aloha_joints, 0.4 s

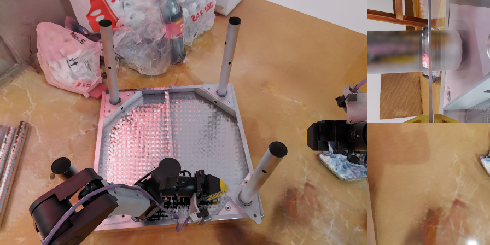R joints -14 78 99 -84 -6 -11, 276 -359 304, 45 0 -89, -1 -100 -1, 94. L joints -50 113 45 56 40 95, 221 -117 111, -1 -99 -17, -6 17 -98, 2. Camera -17 -5 831, 54 0 -84, 0 -100 0
[-0.869, 1.981, 0.791, 0.972, 0.693, 1.655, 0.02, -0.238, 1.367, 1.724, -1.471, -0.113, -0.199, 1.00]

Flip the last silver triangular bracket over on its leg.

[-0.872, 1.993, 0.791, 0.982, 0.663, 1.647, 0.00, -0.238, 1.367, 1.724, -1.471, -0.113, -0.199, 1.00]
